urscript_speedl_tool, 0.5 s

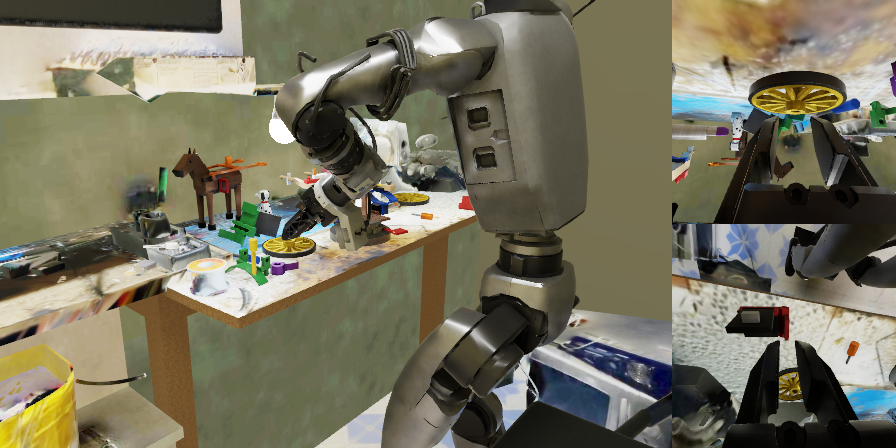R 276 237 1102, -3 100 -3, -52 -4 -85, 14. L -70 265 834, -65 69 32, -44 0 -90, 30. Camera 302, 0 29 96, 100 0 0

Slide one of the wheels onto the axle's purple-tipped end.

speedl(in_tool([0.000, 0.000, 0.000, 0.00, 0.00, 0.00]), a=5) # right
rq_move(208) # right
speedl(in_tool([0.005, 0.001, 0.011, 0.00, 0.00, 0.01]), a=5) # left
rq_move(160) # left
